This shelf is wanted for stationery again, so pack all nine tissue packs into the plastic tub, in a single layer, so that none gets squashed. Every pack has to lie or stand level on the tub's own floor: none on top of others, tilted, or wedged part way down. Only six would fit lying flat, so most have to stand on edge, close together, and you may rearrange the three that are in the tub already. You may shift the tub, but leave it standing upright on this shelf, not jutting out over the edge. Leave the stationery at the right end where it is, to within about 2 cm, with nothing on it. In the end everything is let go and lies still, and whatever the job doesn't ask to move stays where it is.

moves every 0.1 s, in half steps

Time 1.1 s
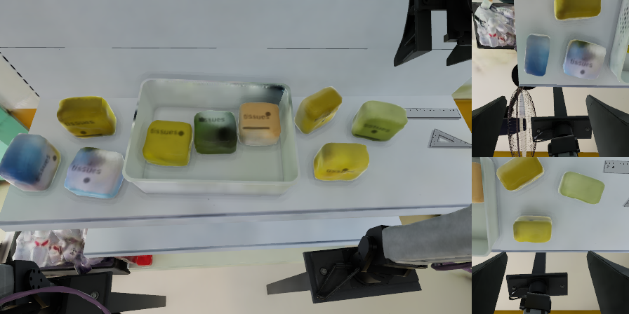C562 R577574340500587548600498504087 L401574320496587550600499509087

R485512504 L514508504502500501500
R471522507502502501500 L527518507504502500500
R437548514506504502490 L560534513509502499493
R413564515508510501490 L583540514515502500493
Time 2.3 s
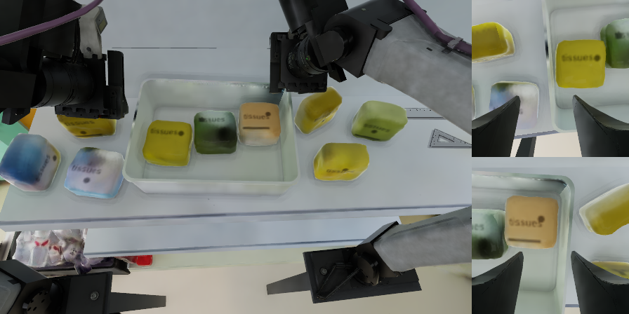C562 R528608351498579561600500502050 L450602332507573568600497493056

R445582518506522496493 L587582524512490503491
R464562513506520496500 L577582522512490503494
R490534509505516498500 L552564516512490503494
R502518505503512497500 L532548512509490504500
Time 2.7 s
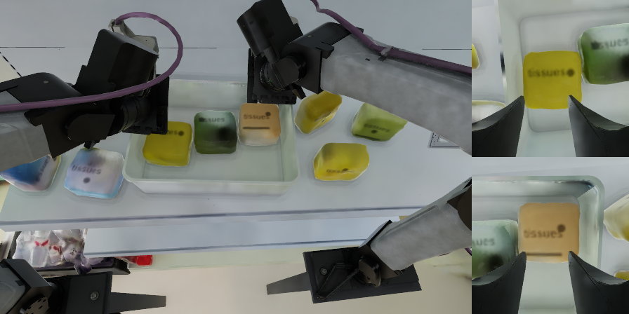C562 R521616353502578563600500496046 L464614335507569572600498493047

R507512503503510497500 L509524508506490502500
R506512502502508496500 L501510507504492502500
R506512502502506496500 L498502506504494502500
R504512500 L498502504
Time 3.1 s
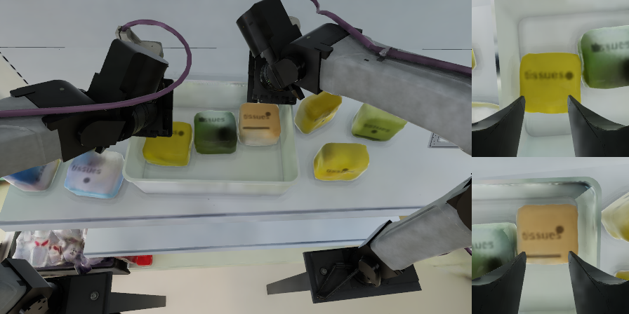C562 R521617353504577564600499494046 L465616335505568573600499494046

R504510500 L498502504
R502508501 L501504503
hold
hold
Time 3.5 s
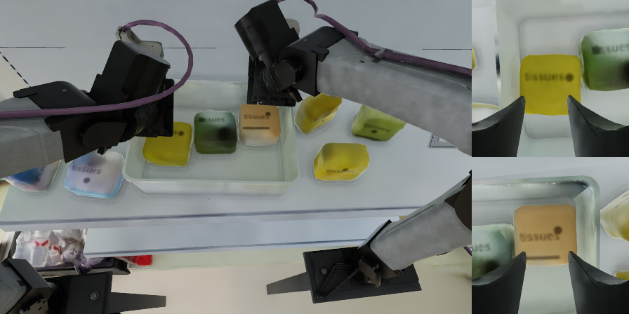C562 R522618354506577564600498493046 L465616336504567574600499496046

hold
hold
hold
L503526497
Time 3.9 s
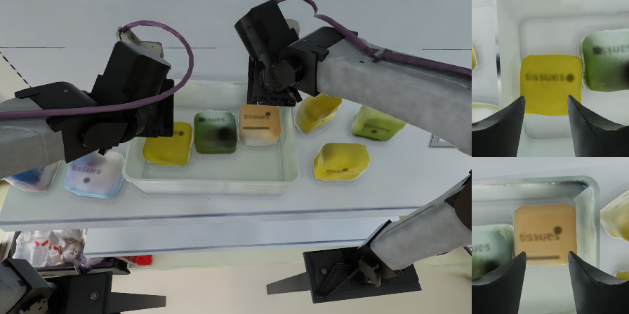C562 R522618354506577564600498493046 L465617336504566575600499496046

L507550494498502499500
L505570489495504502500
L504572491493504501500
L503564493
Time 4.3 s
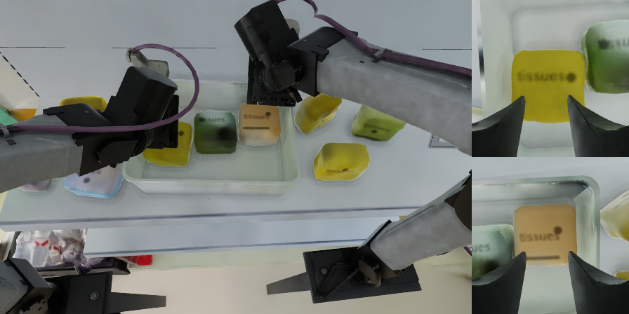C562 R522618354506577564600498493046 L465627335504567574600499496046

L502560494
R497522497499498502500 L502554494
R493546495500494500500 L502550494
R495560491498494499500 L502530494
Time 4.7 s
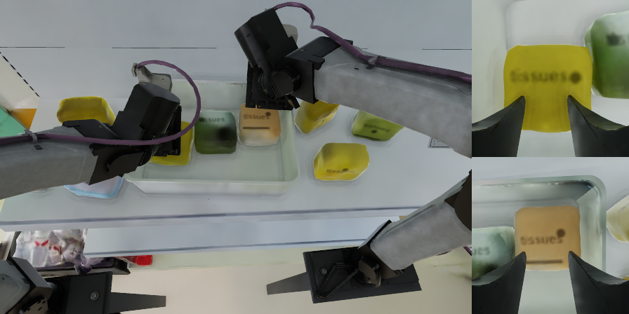C562 R521621354505576565600500493046 L466634336504566575600498496046

R496562489496492498500 L499524491495502502500
R499560493496494498500 L501520509493502501500
R499558493496494498500 L499518528493500501500
R499554493496494498500 L503516545493498501500
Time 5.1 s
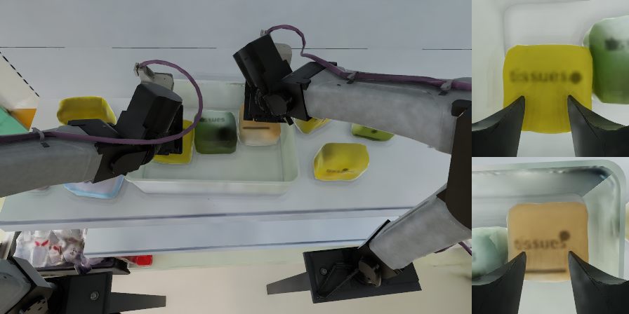C562 R521632354504576565600500494046 L467635338504565576600498496046

R499550493496494498500 L501516555493498501500
R499532493496496498500 L498518556493498501500
R499520493494496498500 L495518557493500501500
R499516506494496498500 L495516557490500502500
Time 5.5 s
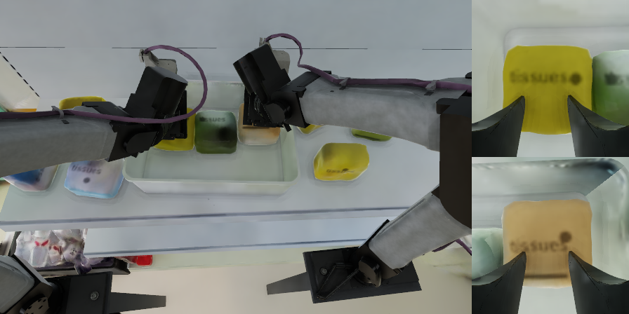C562 R520635354504575566600500494046 L467635348501565576600498500046

R500514520494494498500 L495516559490500502500
R498512534494494498500 L495516557491500501500
R497512542494494498500 L495516557491502501500
R502514531494496499500 L495516537491502501500
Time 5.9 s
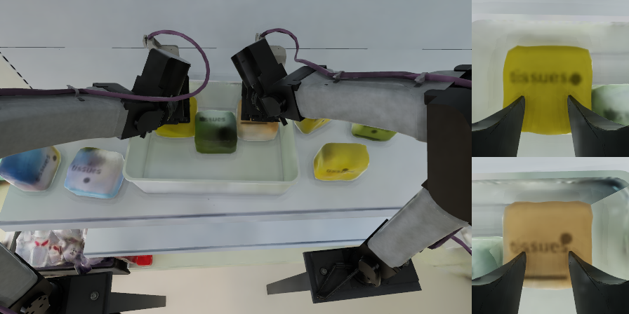C562 R519635358503575566600499496046 L468635357499565576600498503046

R504514517494496499500 L494516519491504501500
R506494511494496499500 L494496508491504501500
R505474513494498499500 L493476510491506501500
R504466515 L495468511493506501500
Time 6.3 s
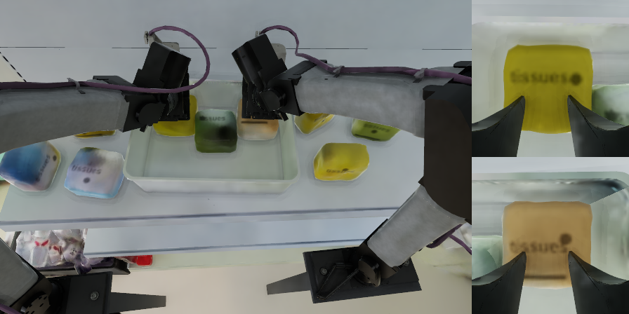C562 R520635358504577564600498496046 L467634357498568574600499503046

R499462517 L497462516
R482446512505496504500 L492436514
R469428506507496505500 L488410512503504497500
R440406492511496505500 L468378497505504493504
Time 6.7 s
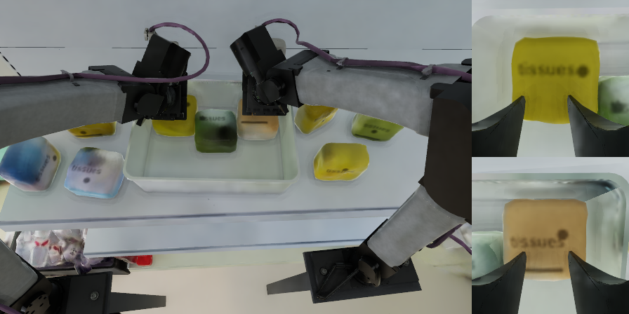C562 R519631357505579562600495497046 L465632354496573569600504502047

R415386479517496507500 L454348487510504491500
R396386469522498509500 L430346470512504488509
R395396466524502510500 L414362457511506489507
R408438471524504510500 L397402436506508492510
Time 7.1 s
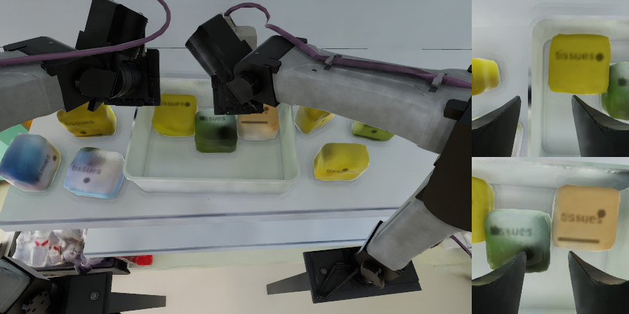C562 R502618349500574567600496504046 L452612348497570571600500504057

R421480477520506509500 L388442417500512496507
R453516488514508504500 L384472411494514498510
R470526498511508505500 L385482412494516498506
R491512505509508504500 L385492414494516498510
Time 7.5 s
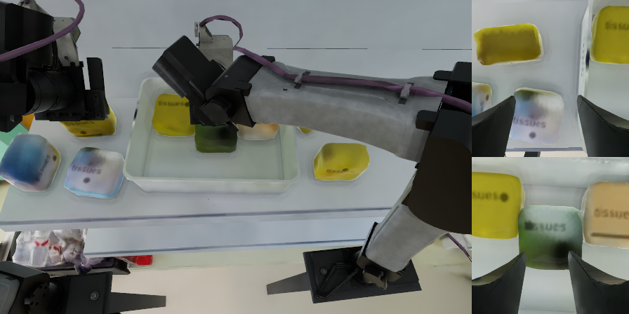C562 R492620345498569572600500503046 L430608334496573569600500505069

R505508504504506500500 L388500417496518498507
R505502504 L387512428496522498510
R503498503 L388520437496524498506
R503500503 L399532457498528499509
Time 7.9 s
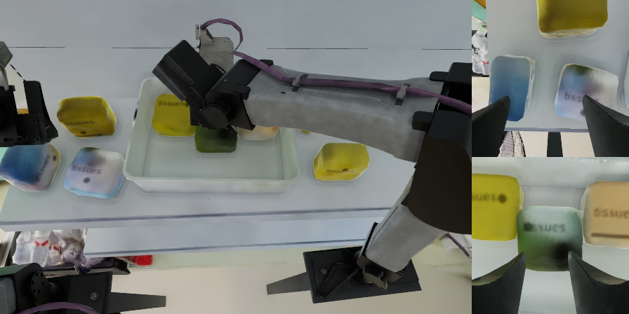C562 R493621346499568573600499502046 L406612322494576565600500509081

R503500503 L413536476500530500506
L442530497503530499506
L462524512503528497500
L488510512505524498500
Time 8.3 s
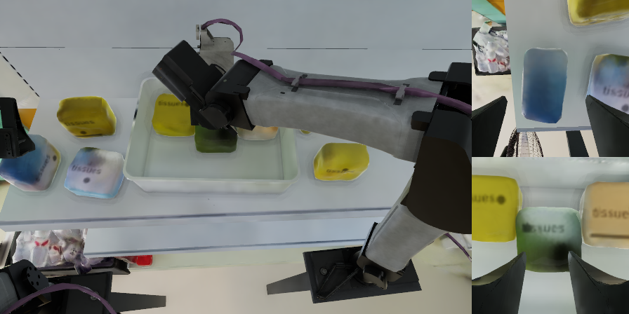C562 R493621346500568573600499501046 L394619320499578563600500502087

L501498509505518498500
L506488507508512497500
L504488506508508497500
L502490505508508497500
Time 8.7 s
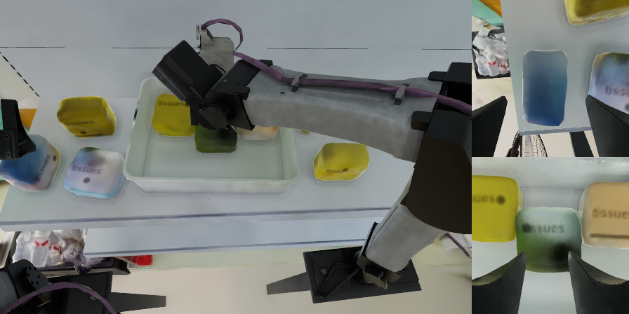C562 R493621346500568573600499501046 L394619320501578563600500498087

L502490505508506497500
L503490503505506498500
L504492502
L500494500
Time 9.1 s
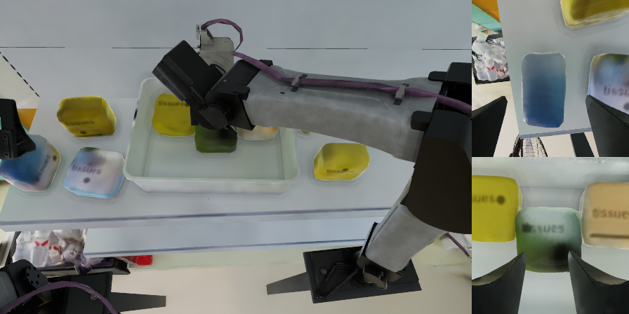C562 R493621346500568573600499501046 L395619321504576565600499495087

L500494500
L500494500
L500496500
L498496499
L498496499
L498496499
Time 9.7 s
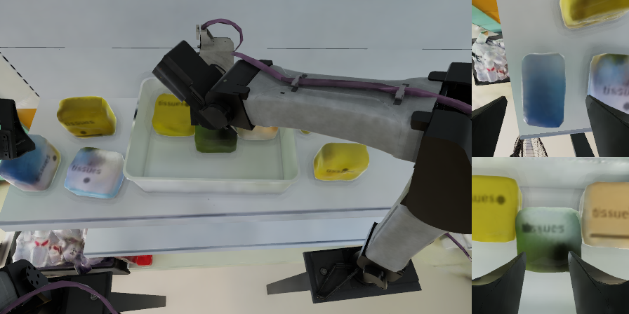C562 R493621346500568573600499501046 L395618321504576565600499495087

hold
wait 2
R500516500 L496506498
R501532503498502499500 L493514497
R504546502 L491534496500498500500
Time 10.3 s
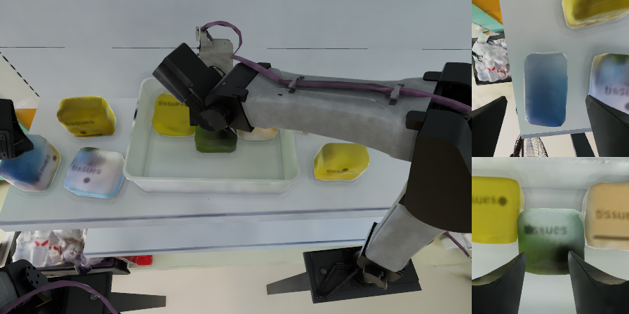C562 R492623346499568574600500501046 L394618321503575566600500496087

R504550500 L493552495
R505554498 L502566490
R506556496 L506568492
R507558494 L506560492494500498500
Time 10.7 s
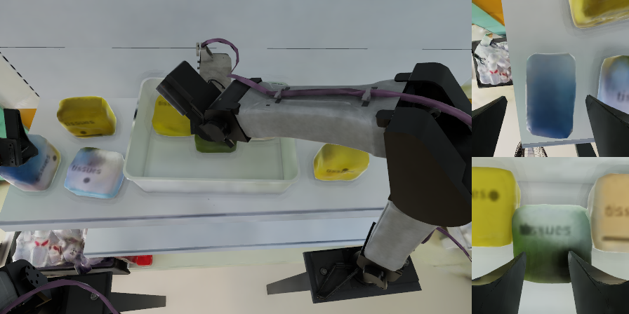C562 R492631346499568573600500501046 L393625321502574567600501496087

R507554494 L506554492493500497500
R506534496 L505540493493500497495
R506520496 L505530493493500497495
R507518494 L505524493494500498500
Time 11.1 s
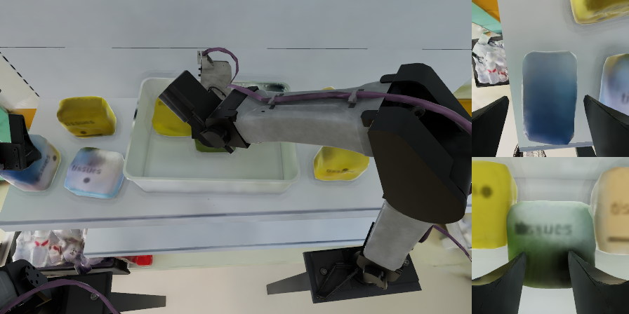C562 R492635347499567574600500501046 L393628321502575567600501496082

R507518494 L504522495
R507518494 L504522495
R507516494 L504522495
R505514513 L505520493494500498490
